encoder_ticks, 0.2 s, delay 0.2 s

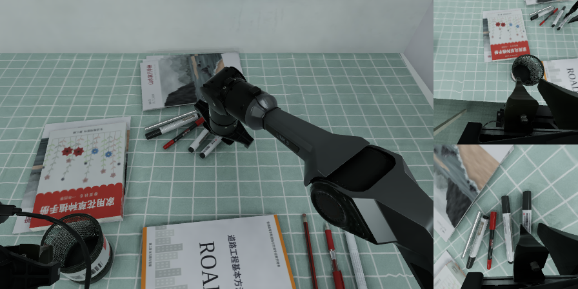R joints 38 145 -133 -14 63 80, 490 7 22, 37 -1 -93, -59 -77 -22, 27. L joints -35 35 -31 23 62 -40, 164 274 157, 56 -2 -83, -2 -100 1, 36. Camera 18 29 568, 63 -1 -78, -1 -100 0
2480,3698,535,1890,2766,2961,27,1649,2443,1701,2312,2752,1594,36

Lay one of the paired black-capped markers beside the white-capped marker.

2479,3710,524,1892,2754,2957,0,1649,2443,1701,2312,2752,1594,36
